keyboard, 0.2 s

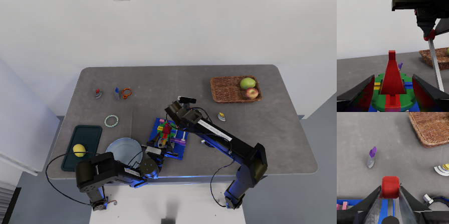R 77 769 488, 20 66 72, 96 0 -27, 20. L -40 811 382, 28 -2 96, 96 -1 -28, 45. Camera 986, -2 85 53, 100 3 0

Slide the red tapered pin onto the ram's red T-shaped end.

R> f1 x20
